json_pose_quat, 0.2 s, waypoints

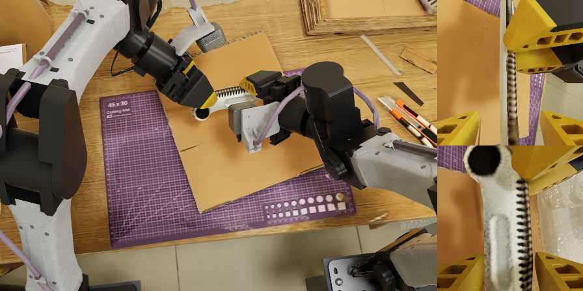R 316 -59 123, 57 67 -48, 68 -6 73, 37. L 324 9 144, -36 -66 -66, -74 -24 63, 47. Camera 3 5 868, 30 -1 -95, -11 -99 -3
{"right": {"position": [0.316, -0.059, 0.123], "rotation": [0.033, 0.517, 0.686, 0.510], "gripper": 0.037}, "left": {"position": [0.324, 0.009, 0.144], "rotation": [0.409, 0.788, -0.460, 0.013], "gripper": 0.047}}

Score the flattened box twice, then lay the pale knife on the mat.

{"right": {"rotation": [0.037, 0.519, 0.686, 0.508], "gripper": 0.000}, "left": {"position": [0.317, -0.010, 0.129], "rotation": [0.413, 0.790, -0.453, 0.015], "gripper": 0.048}}
